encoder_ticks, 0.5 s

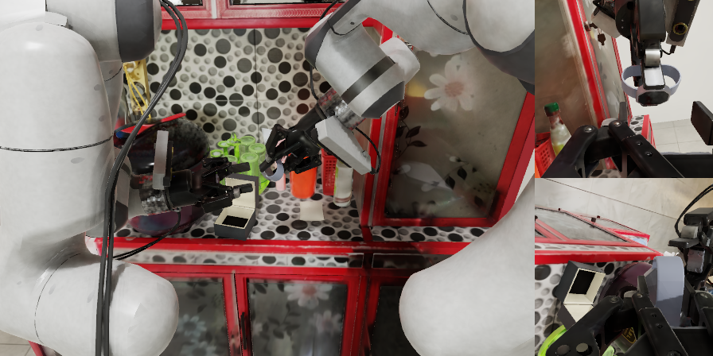R joints 7 -12 12 -143 62 127 -40, 414 42 272, -2 72 -70, -27 67 70, 32. L joints -16 14 34 -148 -87 73 -9, 407 90 258, 14 -98 13, -97 -16 -20, 61. Camera -317 -1 714, 84 6 -53, 5 -100 -3
2131,1910,2186,426,2759,3497,1597,32,1864,2210,2435,366,1053,2882,1940,61

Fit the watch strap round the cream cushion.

2131,1907,2182,441,2771,3470,1593,0,1865,2191,2431,347,1026,2904,1932,61
